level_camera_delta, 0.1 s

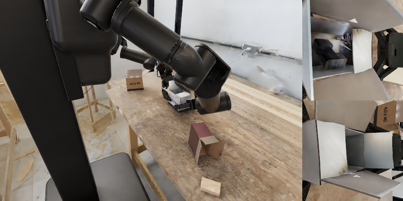R 179 547 869, -35 54 77, 91 0 41, 95. L 158 549 911, 32 65 -69, -91 0 -42, 78. Camera 576, 0 51 86, 100 0 0

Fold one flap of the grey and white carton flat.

R497499506500500499494 L500500500500500500516
